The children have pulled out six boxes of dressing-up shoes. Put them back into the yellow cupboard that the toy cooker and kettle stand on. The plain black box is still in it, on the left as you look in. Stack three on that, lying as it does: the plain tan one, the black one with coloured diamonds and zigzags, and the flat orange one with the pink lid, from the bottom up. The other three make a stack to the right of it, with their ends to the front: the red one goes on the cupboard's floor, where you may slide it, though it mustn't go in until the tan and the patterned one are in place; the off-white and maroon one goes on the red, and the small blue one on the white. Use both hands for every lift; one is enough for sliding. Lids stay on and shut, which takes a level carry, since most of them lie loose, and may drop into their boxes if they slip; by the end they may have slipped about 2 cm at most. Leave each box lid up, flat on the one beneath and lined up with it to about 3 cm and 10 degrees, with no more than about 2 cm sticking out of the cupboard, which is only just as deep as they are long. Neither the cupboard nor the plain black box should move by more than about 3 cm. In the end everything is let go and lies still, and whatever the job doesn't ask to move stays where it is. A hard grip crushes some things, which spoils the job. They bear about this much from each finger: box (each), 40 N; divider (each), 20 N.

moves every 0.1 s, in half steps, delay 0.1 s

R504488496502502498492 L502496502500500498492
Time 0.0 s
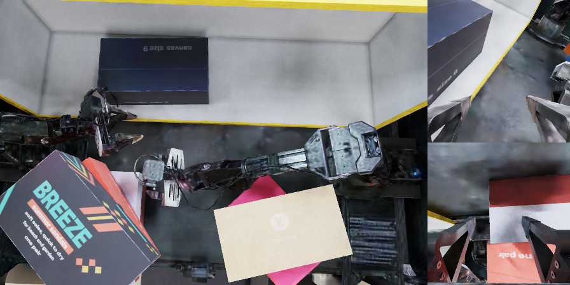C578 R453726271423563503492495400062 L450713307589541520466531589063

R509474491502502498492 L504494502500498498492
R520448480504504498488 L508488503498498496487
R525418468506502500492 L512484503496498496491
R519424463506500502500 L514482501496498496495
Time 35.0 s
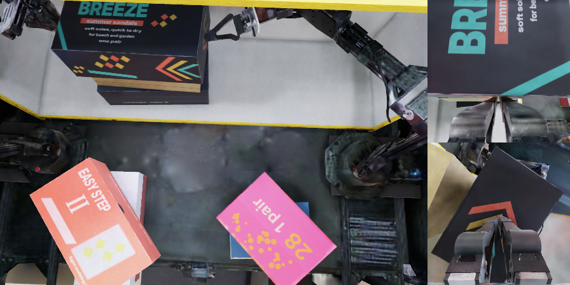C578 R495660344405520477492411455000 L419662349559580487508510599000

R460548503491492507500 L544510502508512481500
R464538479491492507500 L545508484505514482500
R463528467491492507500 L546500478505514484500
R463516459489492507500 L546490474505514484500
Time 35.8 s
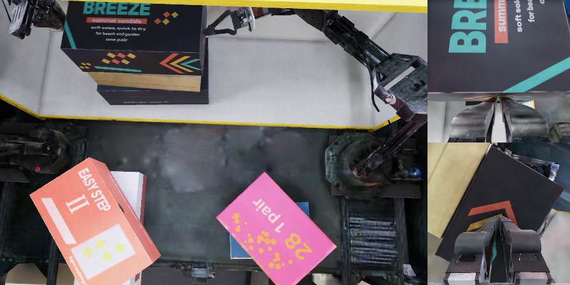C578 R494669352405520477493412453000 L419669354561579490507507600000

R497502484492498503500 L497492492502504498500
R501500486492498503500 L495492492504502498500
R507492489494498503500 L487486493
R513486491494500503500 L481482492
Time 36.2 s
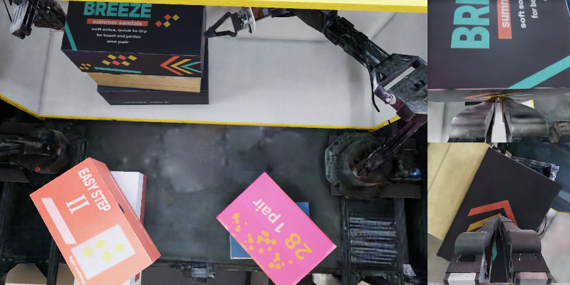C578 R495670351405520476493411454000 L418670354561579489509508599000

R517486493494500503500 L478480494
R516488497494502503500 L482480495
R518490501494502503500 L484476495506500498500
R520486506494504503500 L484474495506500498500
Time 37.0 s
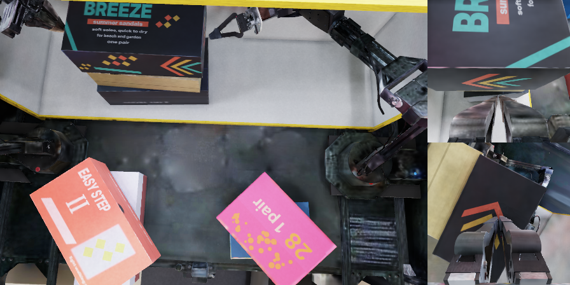C578 R498667349405519474495411455000 L414669353560579488508509599000

R509496507494502502500 L497478494508502499500
R507496507494502503500 L496478496508502499500
R505496506494504503500 L496480496508500499500
R505496508494504503500 L496484496506500498500
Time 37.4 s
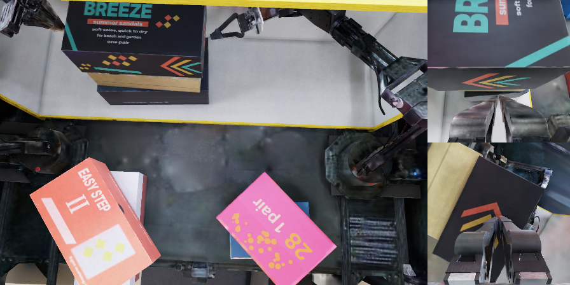C578 R498667349405519474495411455000 L413669353560579488509508599000

R505498506 L498486496
R504498504 L498492498
L500496498
hold
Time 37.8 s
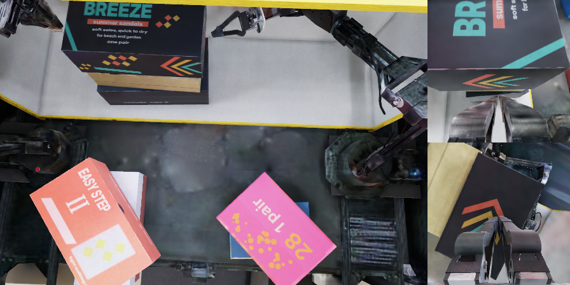C578 R499667350405517475495410456000 L413667353561579490509506599000

hold
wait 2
R505494492502500496500 L496492500502500500500
R511488487504498494500 L492482497504500500500
R513488467509494487500 L492472495510500503500
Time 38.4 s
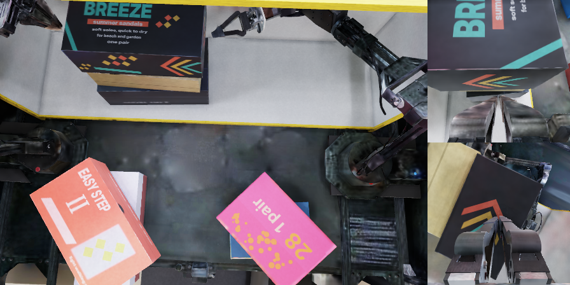C578 R499666349405518475494410457000 L413666353561579490509505599000

R512492451512492479500 L497466490514502505500
R512496433516490471500 L503464484518504505500
R507502416521486466500 L510462481518504505500
R503502440516490475500 L511476485512504503500
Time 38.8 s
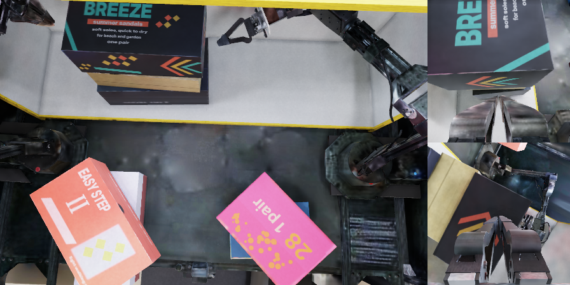C578 R503665341409532473484414452000 L412659351559581498510496599000

R505502442518492477500 L515482483510504501500
R507504436520492472500 L520480480510504499500
R504500446518492479500 L520486482506504500500
R505502440518492479500 L524488480504506498500
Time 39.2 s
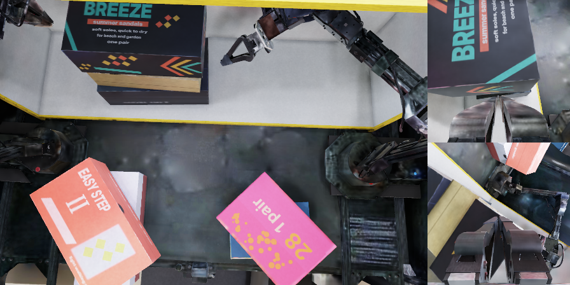C578 R504666330418549472473422444000 L414655348559581502512488598000

R509506437520494476500 L528490478502508494500
R507506444518494477500 L526492480500508494500
R507508436518494477500 L530496478497508492500
R513510435518496475500 L536502475493510491500
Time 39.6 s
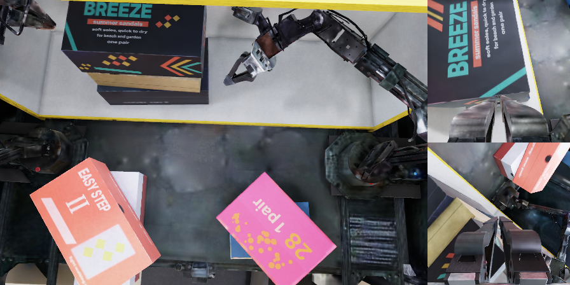C578 R506667319427563474464432436000 L418652344562579503516484597000

R514508431518494477500 L537504471491512491500
R516512427518494477500 L541508469487512489500
R518518427518494477500 L543510469485514489500
R520520423518494475500 L545512468485514489500
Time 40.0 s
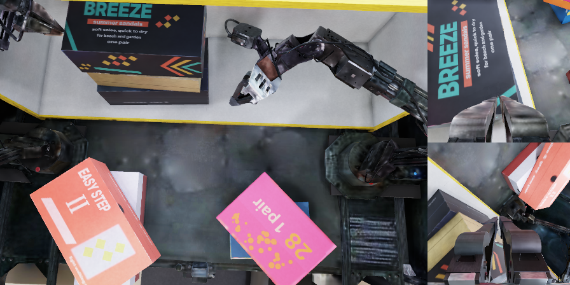C578 R510668306436574479457443430000 L423651340567574496522485596000

R512518449513496483500 L532512477487510493500
R514518451513496485500 L534514475487510493500
R519520445515498483500 L540514471485512493500
R524522430518496479500 L547514464485516491500
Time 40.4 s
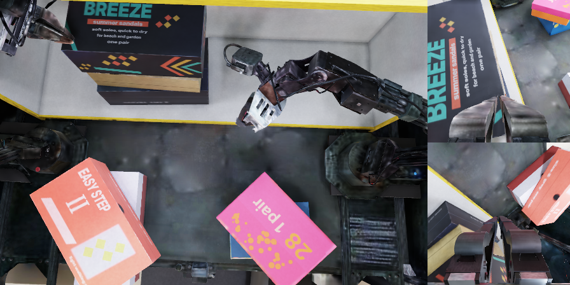C578 R514670296445582484452453425000 L429651335570570488528488595000

R514518447513496485500 L534514475486512495500
R516518451513496487500 L536514475488512497500
R522522448517498485500 L543518469488514497500
R528524430519496484500 L551518460486518497500
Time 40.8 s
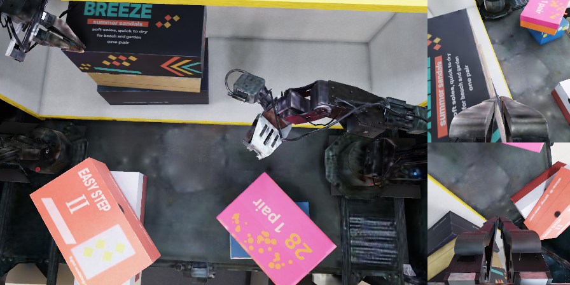C578 R518672285453588489449463422000 L435651330572566480535490593000

R518520449515496487500 L536518473488514499500
R520520455515496489500 L537518471490514501500
R524522452519500490500 L543520465490516501500
R532526432521498488500 L554522454490518501500
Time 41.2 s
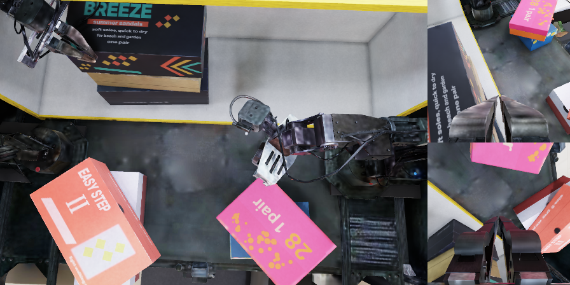C578 R523674275460592495447473419000 L442652325571564472543492590000

R520520451517494491500 L539520467492512501500
R520520455519496494500 L539522467492512503500
R524526456523500494500 L543526461492514503500
R531530434525496492500 L552528450492520503500
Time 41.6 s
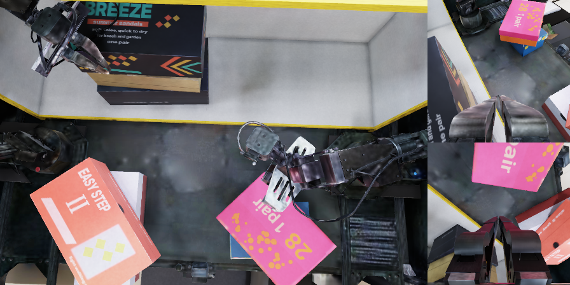C578 R529677265465594503447483417000 L449653318569563465550493586000

R536534433529494494500 L554532448494520505500
R535536437530496496500 L552536448494518505500
R535536439532494499500 L552536448494516505500
R535536439532494501500 L552540452493514507500
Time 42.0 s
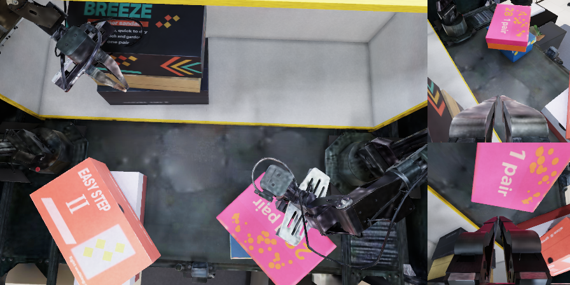C578 R536681253468593515448496415000 L457656310564562456560494580000

R537538439534494505500 L552544452491514507500
R537538439534492507500 L550548452491514507500
R521528460526492506500 L535536467493508507500
R521528462525492508500 L535538465493508507500
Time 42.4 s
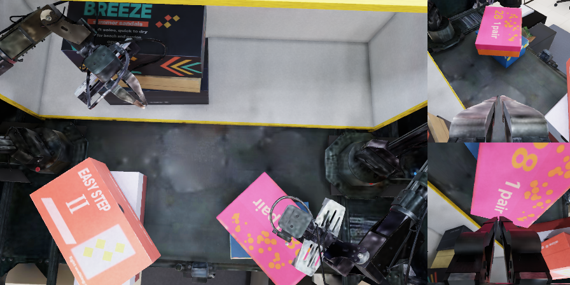C578 R544686243466590529450509414000 L466661302560562449566497575000

R528530458527494514500 L541546461491508507500
R539534445531492515500 L546550454491510507500
R541534441531490517500 L548556450489510509500
R541534443530490521500 L550560450489510509500
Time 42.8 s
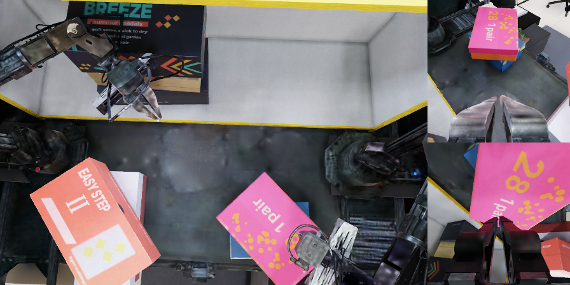C578 R551691235460583539452517414000 L473667297556562445570501572000

R540532447528490522500 L548562450489508509500
R538530449524492522500 L548564450491508509500
R534528451522494522500 L548566450491508509500
R534528451520496522500 L548566452491506509500
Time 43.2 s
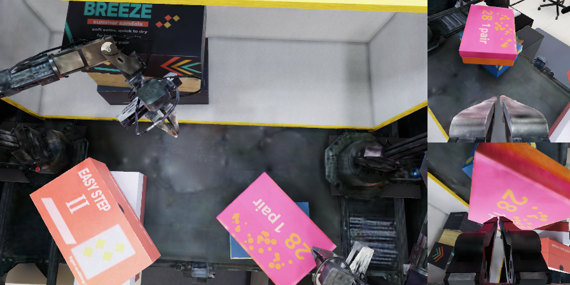C578 R559696227451572548453524415000 L482676290551561439572507569000

R521516462515496517500 L531546464493504507500
R517516463511498515500 L531546464493504507500
R515520459509502517500 L537554463491504507500
R520524451510502519500 L546560456491504507500
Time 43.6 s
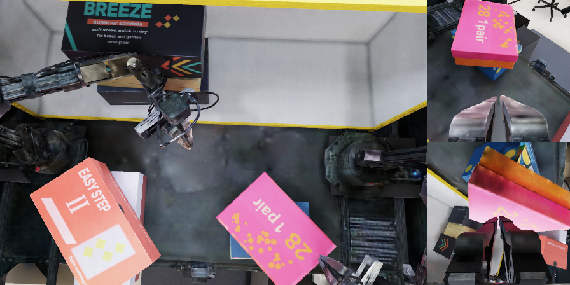C578 R564701221446564554450528418000 L489685285548560436573514567000

R515516463507500515500 L531540464494504503500
R511516467505504510500 L531540464496504504500
R507522464505508510500 L537548465494502503500
R511530461507510511500 L544560457494502505500
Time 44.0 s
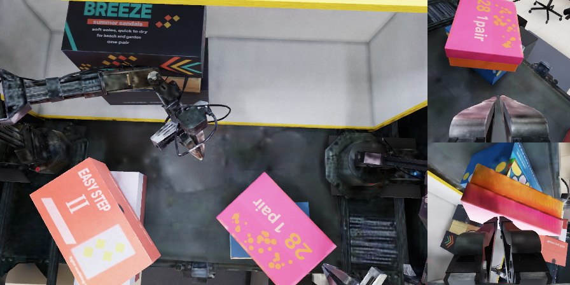C578 R567705216445559559446528421000 L495693280545559433573519566000

R509520469505506510500 L529540466496502504500
R504522470503508508500 L527542468496502504500
R502528470503512506500 L533550465494502503500
R501536468503516506500 L537562459494502505500
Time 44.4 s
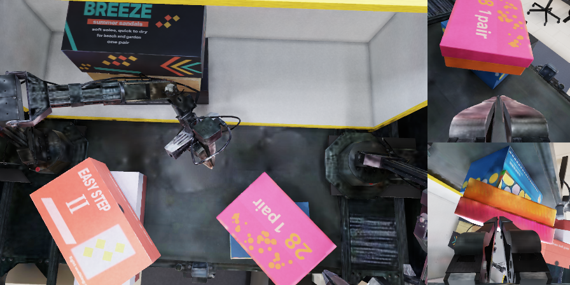C578 R568709212447556564440529425000 L501702276544558431572523565000

R498524478503512506500 L525540466496502504500
R493522483502510506500 L521536468498502504500
R489524485502510504500 L521536470498502502500
R489524485502510504500 L521538470498502502500
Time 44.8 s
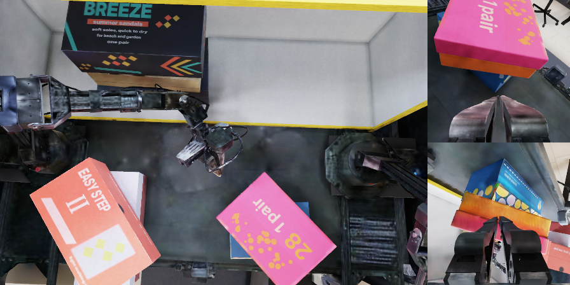C578 R569715208452555569434530431000 L506711272542557430571527565000

R489520489502510506500 L516532471498502502500
R491516489502508506500 L514526473
R491512491502506506500 L510516479498502502500
R490508495502504504500 L508512479
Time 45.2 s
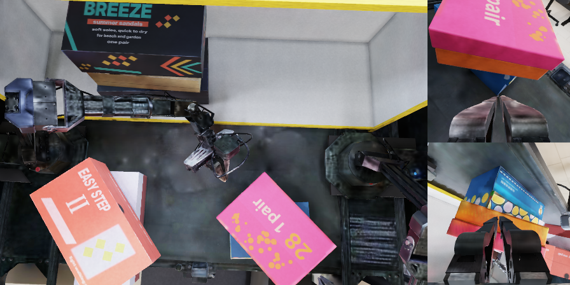C578 R568718207456554572430530435000 L510717269542557429570529565000

R488508499 L506508476
R488508501 L506508476
R486508501 L508506477
R488510503502500506500 L506506476
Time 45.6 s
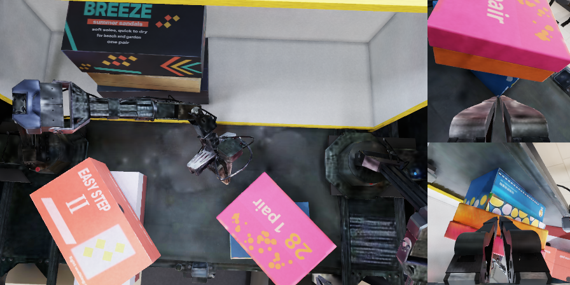C578 R567720207458555572429530436000 L511719267541557429570530565000

R488510505503502506500 L504504478
R490506503503500506500 L501500482
R492504503504500504500 L499496486
R494502502 L499496486
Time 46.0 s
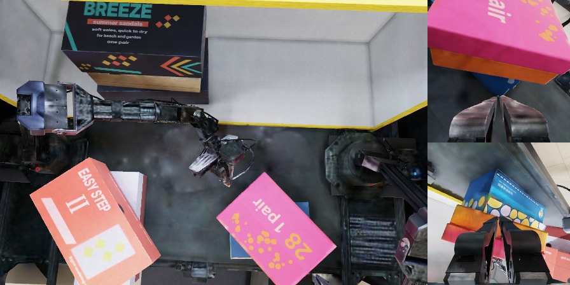C578 R566721207458555573429530437000 L512721266541557429570530565000

R494502502504498504500 L499496486
R496502502 L497496486
R496500502 L497498490
L498498494
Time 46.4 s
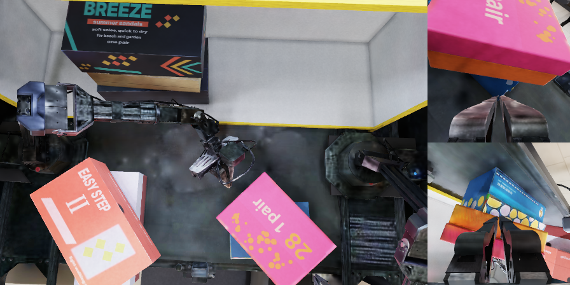C578 R566721208458554573429530437000 L512721265541557428571530564000

hold
hold
hold
hold
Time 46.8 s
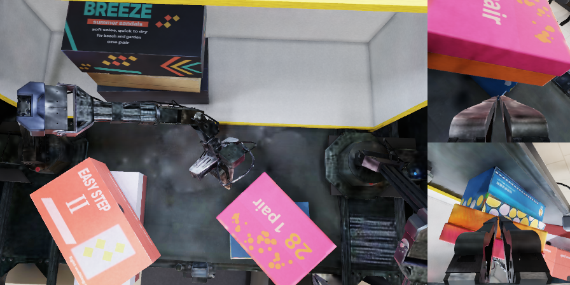C578 R565721208457553573429529437000 L512721264541557428571530564000

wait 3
R491500513 L511504491
R484500527 L522508480500498502500
R477496530 L528510472
R472492528 L526514472
R470490526496502502500 L523508470
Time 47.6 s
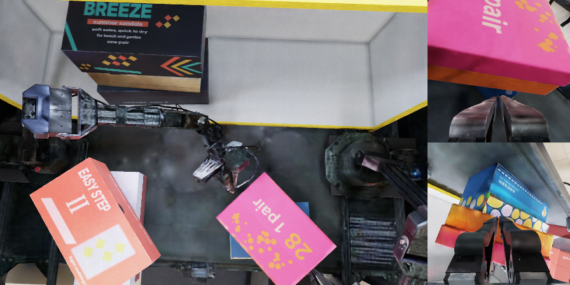C578 R563722212457552574429531437000 L515721261541557428571530564000

R470490524498504502500 L519502465498502502500
R472488520500504504500 L511500465
R468488523502506504500 L505496458496504500500
R466486523502506504500 L504492456496504498500
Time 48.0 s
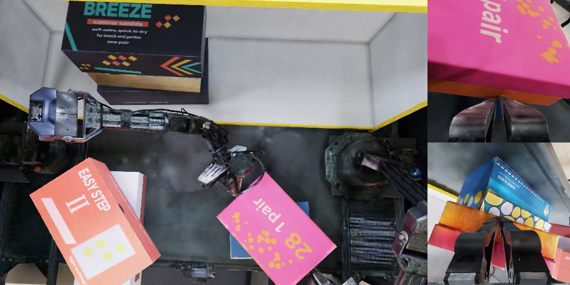C578 R561721214456552574429530437000 L518721259541557428570530564000

R464486525502508504500 L502490452496504498500
R464480523502508504500 L502478452496504498500
R466472523502508504500 L502464452496504498500
R466460525502508504500 L500448452496504496500
R466446525502506504500 L498432450497504494500
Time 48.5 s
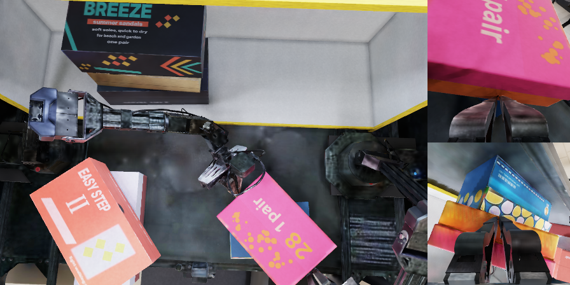C578 R561721214456552574429530436000 L518721259541557429569531565000

R466446527502504506500 L496424448495502492500
R466448527500504506500 L492424445495500492500
R468460527502502506500 L490438445495500494500
R469468530502500506500 L486456447497498494500
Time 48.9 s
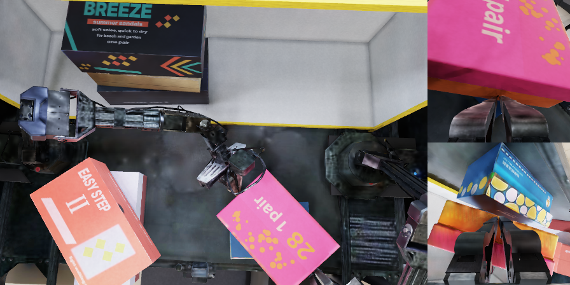C578 R561715215455552572430529435000 L518715260543557430568531567000

R474478526502498504500 L486472449
R476484518 L488478449496500496500
R479486514500500504500 L490482453
R483486513500500502500 L491482459496502498500
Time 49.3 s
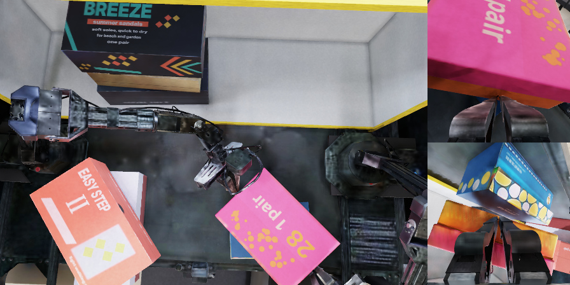C578 R561714216452552571432529433000 L517714260546557432565530570000

R483488511 L493484461
R483488509500500502500 L495482465
R485488509 L495482465
R483486509 L497480468
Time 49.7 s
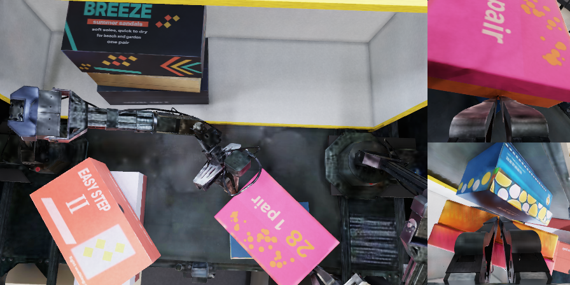C578 R561714216452552571433530432000 L516715259546558432565531570000

R483486509 L497480468
R483486509 L497478468
R485486511 L497478468
R485486511 L497478468
R485490509 L496480470
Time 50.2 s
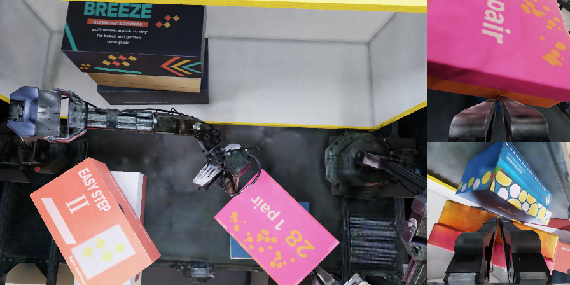C578 R561713216452552570433530432000 L516715259546557432565531570000

R483492509 L498480472
R483490509 L498480472
R483492509 L498480472
R483492509 L498480472
R483492509 L498480472
R485492509 L498480472
R485492509 L498480472
R485492509 L498480472
R483492509 L498480472
R472478518500506504500 L492462469496504496500
R460466527500510504500 L487442465495506494500
R444448544500514504500 L480428470493508493500
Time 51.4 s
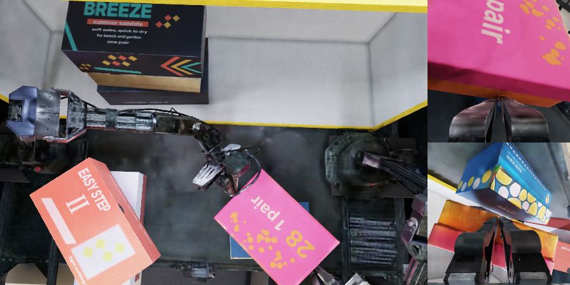C578 R561713216451552570434530431000 L515713259546557432565530569000

R429434558500520504500 L474426474491510493500
R418420568498522504500 L470422494493508493500
R412410575496524504500 L469414508493506493500
R411406581496522504500 L465410509492506495500
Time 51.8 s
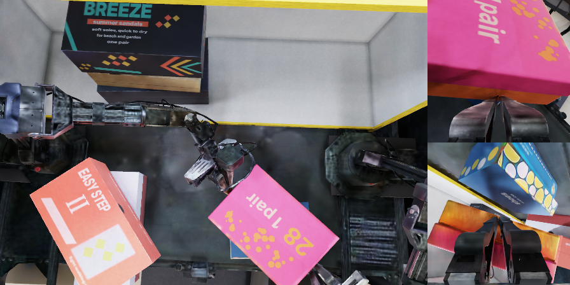C578 R557704220454555570434531432000 L511703261545554429569530566000

R413404583496522506500 L465410509492506495500
R415404587496520506500 L463412509492504495500
R419404588495520508500 L463414507494504498500
R420404592495518508500 L463416507494504498500
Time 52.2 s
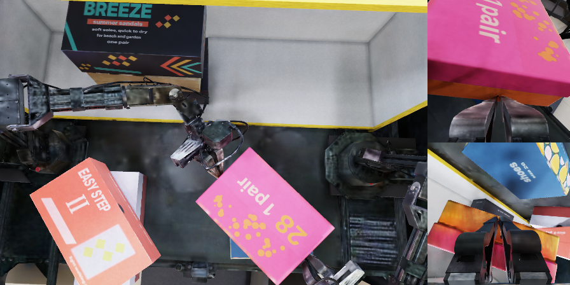C578 R550691227458558569433531433000 L504689270546552428569530566000

R422406592495516508500 L465418507494504498500
R424406594495514508500 L467416509494502496500
R426406596497514510500 L469414511494500496500
R428408598497514510500 L469418513494500496500
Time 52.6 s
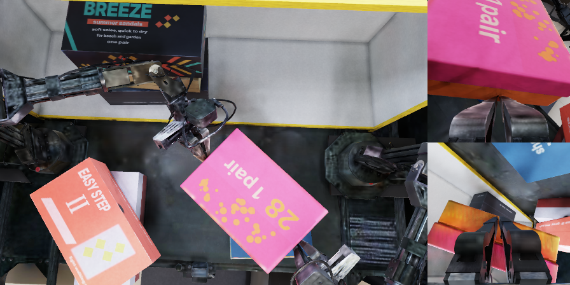C578 R543678236459561567434531431000 L497677277546552428568531566000

R430410601497514510500 L469418513496500496500
R429410603497512510500 L467422515496500498500
R429412605499510510500 L465426515496500498500
R429414607499510510500 L464428519496498498500
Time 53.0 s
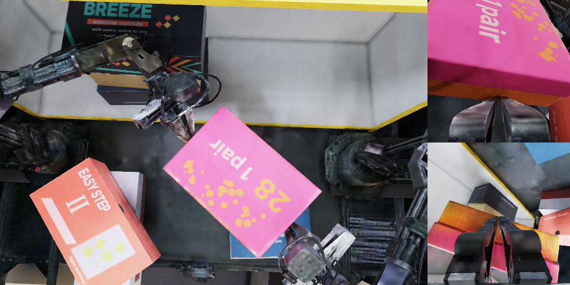C578 R537668244459563566436532430000 L490666284549552430567530568000

R429416607499508512500 L464430523
R427418610499508512500 L464436525496498500500
R429420613499508512500 L464442527498498500500
R427430612501506512500 L462452529498498502500
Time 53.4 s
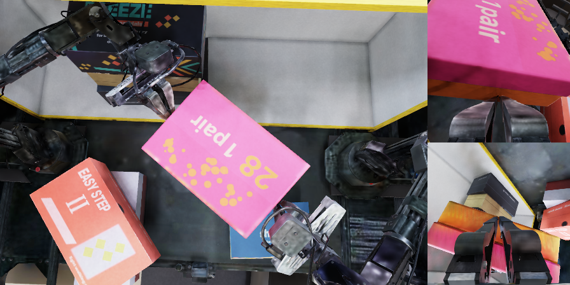C578 R529657256458566563440532427000 L480653294552553432564529571000

R427436612501506512500 L463460531498498502500
R440450591501508512500 L479476514
R440454593501506512500 L481482516496502500500
R436456597501504512500 L474482520496502502500
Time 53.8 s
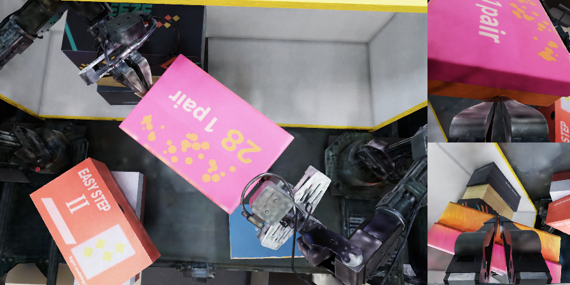C578 R521650267457567561442532425000 L471647302554555436560529575000

R442462590503506512500 L483484515
R440466595503504512500 L480486520496500500500
R436468599503500510500 L474488524498500500500
R442470590503502510500 L485490517
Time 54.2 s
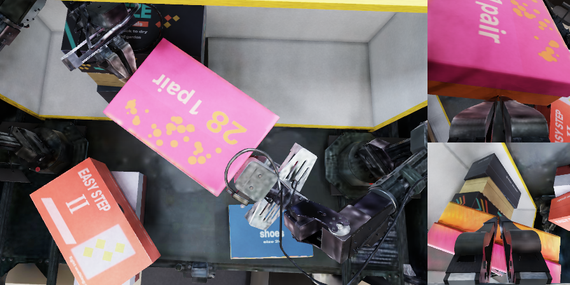C578 R515648275455567559446532422000 L463645309554557438557529577000

R442474596503502512500 L484492521498500500500
R436476597503498512500 L478496526498500500500
R445476588503500512500 L486496519
R444476594503500512500 L486496523496500498500
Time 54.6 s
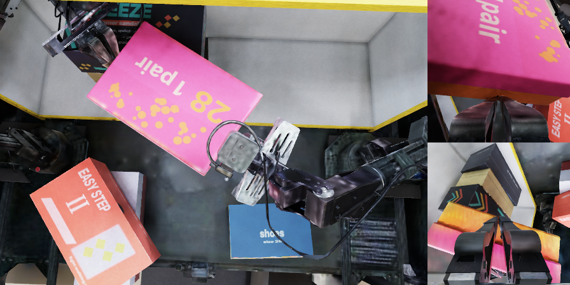C578 R509647285453568556449531420000 L455644316556559442553529580000

R438480597503494510500 L482496527498500498500
R445480584503496510500 L490498519
R447482588503496512500 L490496523496500498500
R440484589503488512500 L486496527496498498500
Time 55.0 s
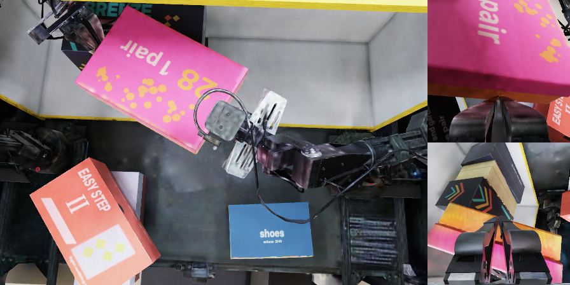C578 R504646295451569554452530417000 L449644323557561445549528583000

R448484574503492512500 L496496520
R447484580503492512500 L498498524496498496500
R439484579501484510500 L493498532498496498500
R433486589501480512500 L486496543498492498500
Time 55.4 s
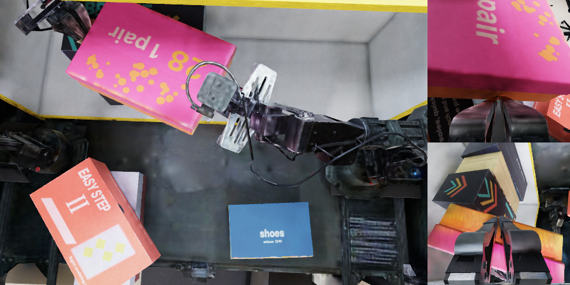C578 R500646306448569550458530415000 L442644329559563450543528586000

R432486591501478512500 L488496545496490496500
R431484583499476514500 L492498546496490496500
R430482572499474516500 L494498546496490496500
R426482564497472516500 L496500546496490496500
